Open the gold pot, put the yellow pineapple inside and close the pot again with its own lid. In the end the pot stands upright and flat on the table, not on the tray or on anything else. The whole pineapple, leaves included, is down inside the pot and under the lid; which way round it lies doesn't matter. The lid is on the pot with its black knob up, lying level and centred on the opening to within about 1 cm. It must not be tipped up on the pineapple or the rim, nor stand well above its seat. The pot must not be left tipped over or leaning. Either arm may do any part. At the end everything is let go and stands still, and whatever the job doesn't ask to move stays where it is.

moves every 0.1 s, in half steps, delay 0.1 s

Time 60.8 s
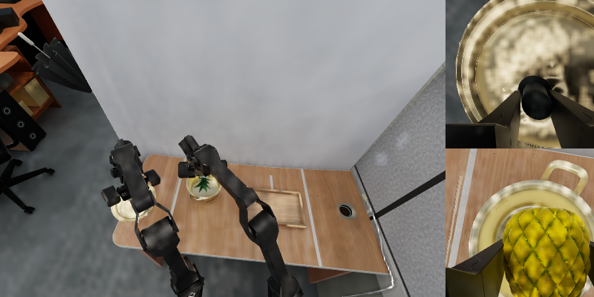C552 R482688369495592540600502508050 L419683332473595487571529564018

R496534538
R496544519
R497548508498498499490
R500552500
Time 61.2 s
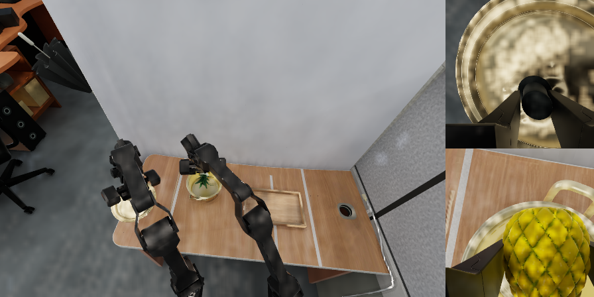C552 R482696374495592539600502508050 L419683332473595487571529564018

R500550500497500498490
R500550500
R499546502
R499544502
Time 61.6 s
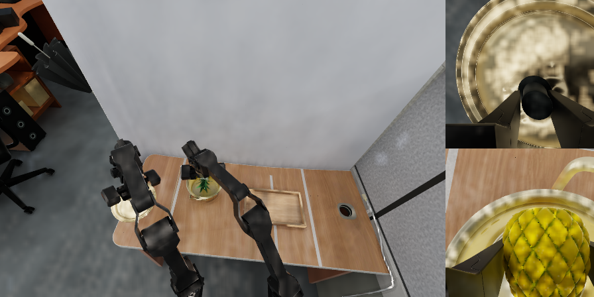C552 R482705374496592538600501508050 L419683332473595487571529564018

R500542500
R500532500
R500522500
R500510500
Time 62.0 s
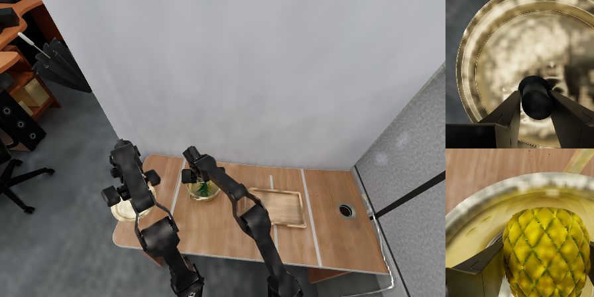C552 R482711374496592538600501508050 L419683332473595487571529564018

R500504500
hold
hold
R500500500500500500519
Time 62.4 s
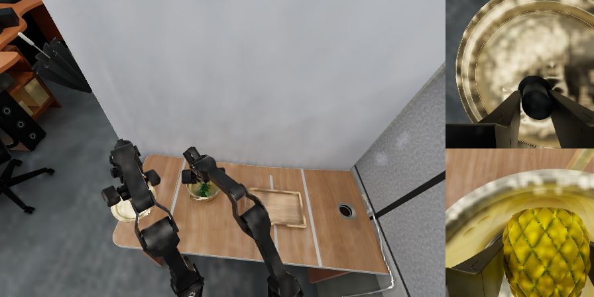C552 R482712374496592538600501508050 L419683332473595487571529564018

R500500500500500500519
R500500500500500500519
hold
hold
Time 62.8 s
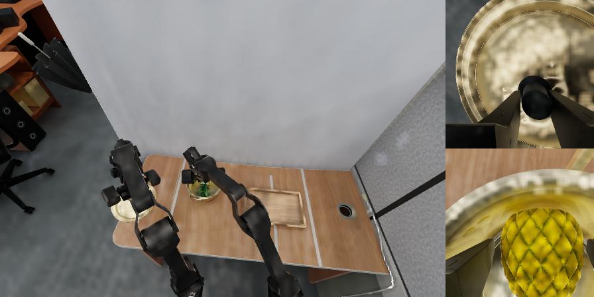C552 R482712374496592538600501508069 L419683332473595487571529564018

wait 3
R500498500
R500496500
R501480498 L501500503
R501466498 L504500505500502500490
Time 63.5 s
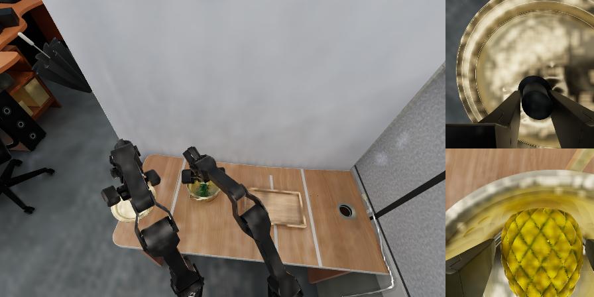C552 R482711374496593538600501508069 L419683333473595487571529564018

R503440495502498501500 L520500521500510500490
R506424492501496503500 L534502535500518500490
R522412486504488505500 L559504552500530500490
R535406480505480506500 L577506565500538500490
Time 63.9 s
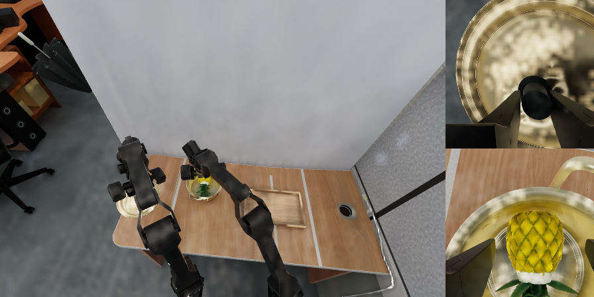C552 R483697372493592539599502511069 L425683339471595490577529556018

R556408468513468509500 L598506569500544500490
R568410457518458512500 L608506569500544500490
R577424441525452512500 L614506561500546500490
R581434427532450510500 L617506556500546500490
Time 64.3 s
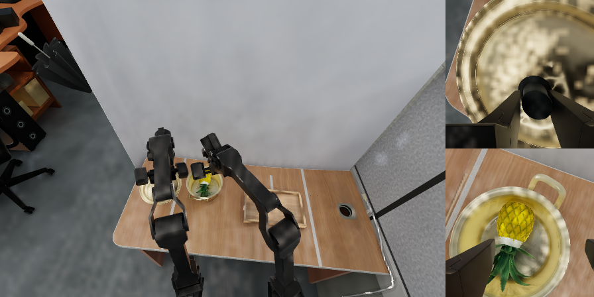C552 R496678365474586544592508538069 L446685352469595499591529529018

R578454410540448505500 L619508545500544500490
R577466402545448504500 L622508537500542500490
R563488405546454500500 L612512528500536500490
R550502413544460496500 L601518526500528500490
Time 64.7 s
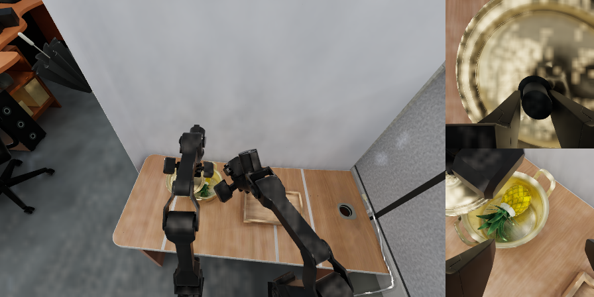C552 R510670346453570555573495568069 L470686359470595508596530502018

R531508437534472497500 L576522523501516498490
R519508458524482497500 L560524519500510500490
R507504478513492499500 L537518513
R503502492 L522514510
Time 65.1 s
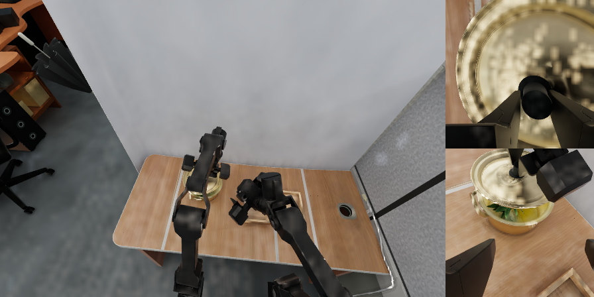C552 R515671336447560559563481576069 L483691362471595511595530493018

L509506504
hold
hold
hold
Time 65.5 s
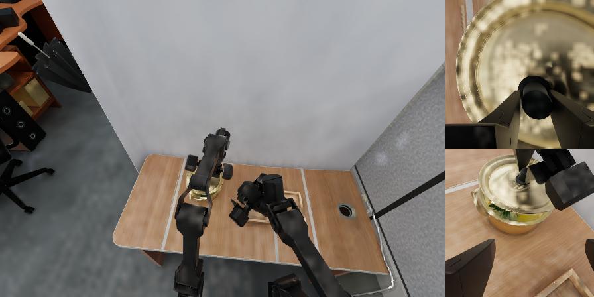C552 R515671336447560560562481576069 L484692363471595511595530493018

L499504502
L499510502
L502518501
L500526500
L502528501
L500526500
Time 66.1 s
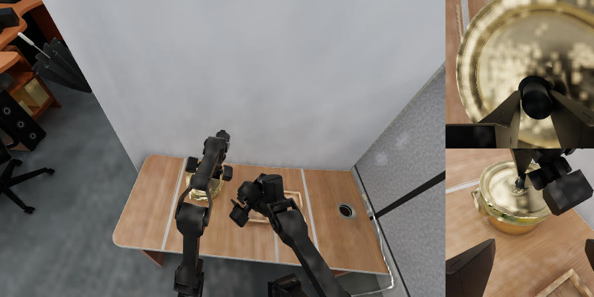C552 R515671336447560560562481576069 L484695363471595511595530493018

L500518500
L500512500
L500504500
hold
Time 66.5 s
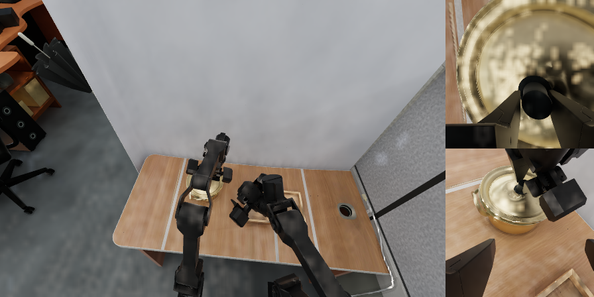C552 R515671336447560560562481576069 L484699363471595511595530493018

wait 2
L500500500501500498522
L500500500501500498522
L501500498498500499521
hold
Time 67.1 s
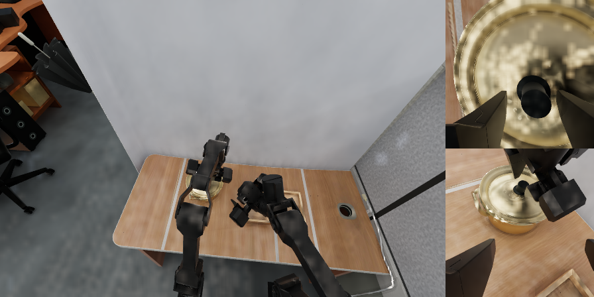C552 R515671336446560560562481576069 L484699363471595511595529494040

hold
hold
hold
L501494498
L503486499
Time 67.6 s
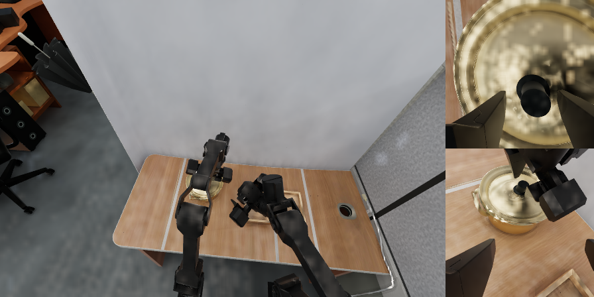C552 R515671336446560560562481576069 L484698363472595511595529493040

L506458492
L506436485
L503422471
L499418456
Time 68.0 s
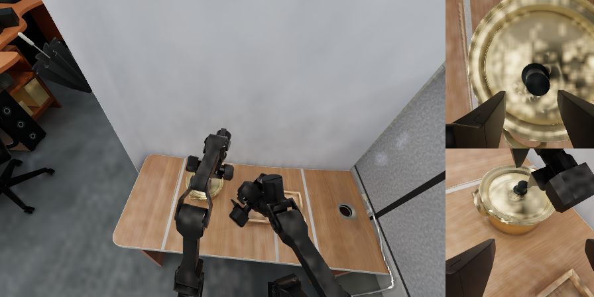C552 R515671336446560560562481576069 L485688360472595510595529493040

L498436460
L497456469
L499482484
L499492494
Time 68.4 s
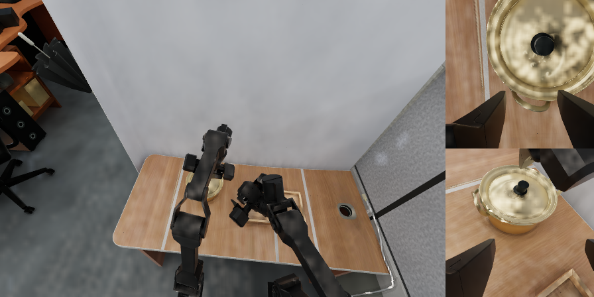C552 R515671336446560560562481576069 L484678354472595510595529493040

hold
hold
hold
hold
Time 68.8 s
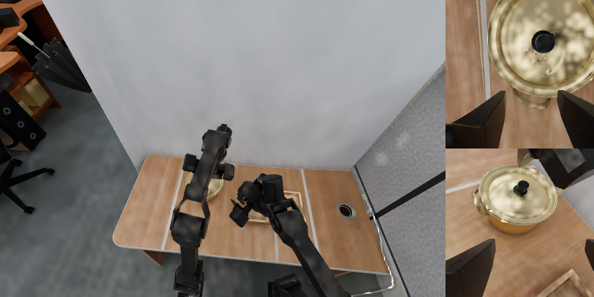C552 R515671336446560560562481576069 L484678354472595510595529493040

hold
hold
hold
hold
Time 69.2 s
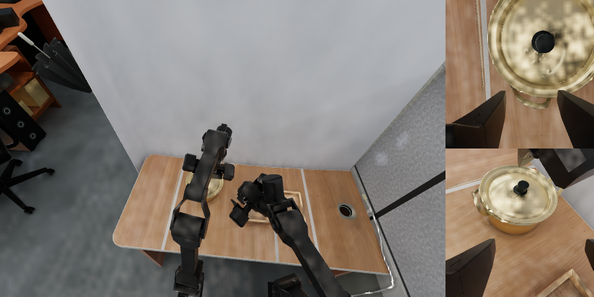C552 R515671336446560560562481576069 L484678354472595510595529493040

hold
hold
hold
hold
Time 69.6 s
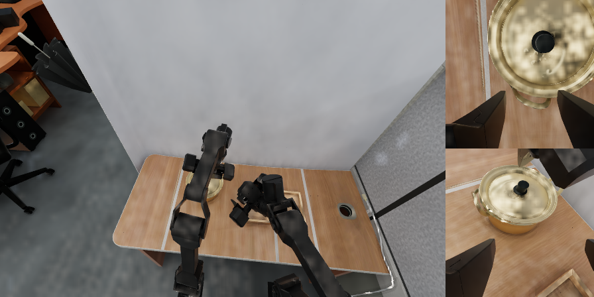C552 R515671336446560560562481576069 L484678354472595511595529493040

done
